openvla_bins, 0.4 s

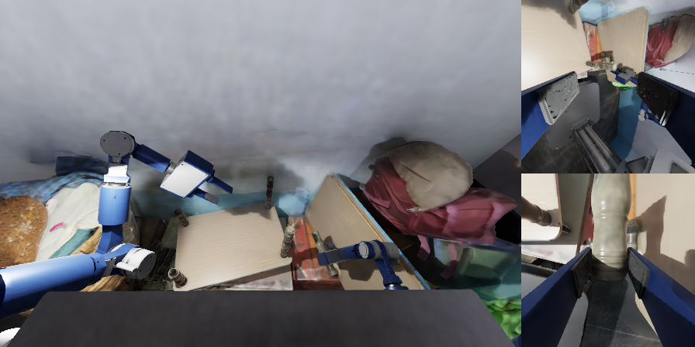R 298 382 809, -9 48 87, 97 -15 18, 41. L -132 73 602, 71 49 51, 71 -51 -49, 71. Base. Camera 953, -1 -70 -71

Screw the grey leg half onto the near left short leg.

122 60 65 126 112 122 0 128 128 128 128 128 128 205 128 128 128
